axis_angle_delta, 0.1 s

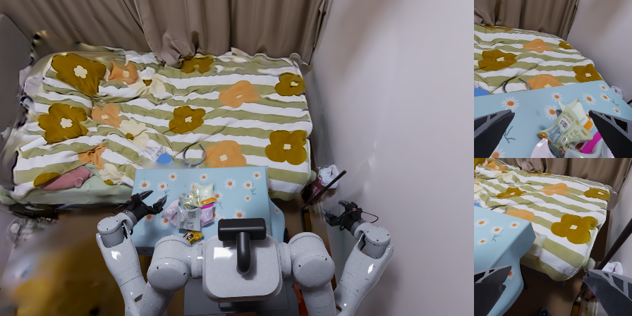R 250 -413 241, 75 31 -58, 37 -93 -2, 79. L 327 349 216, 75 -50 -44, -42 -86 27, 79. Camera -113 29 1383, 47 -3 -88, -3 -100 2

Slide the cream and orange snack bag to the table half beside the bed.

left position: 4.5 -4.8 -1.5; rotation: -0.91 0.26 -0.33 10.6
